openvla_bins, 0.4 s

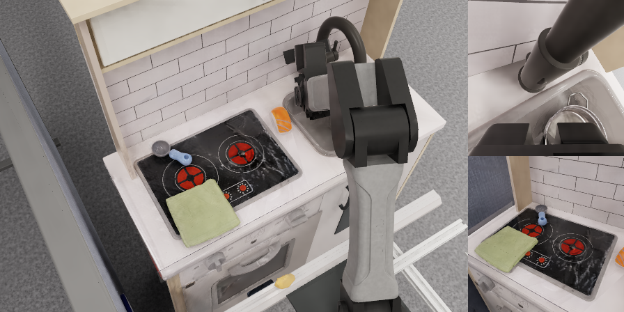R 211 -98 1100, 31 -15 94, 92 -21 -34, 4. Camera 893, 0 -55 -83

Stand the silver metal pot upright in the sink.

130 130 132 128 128 128 98
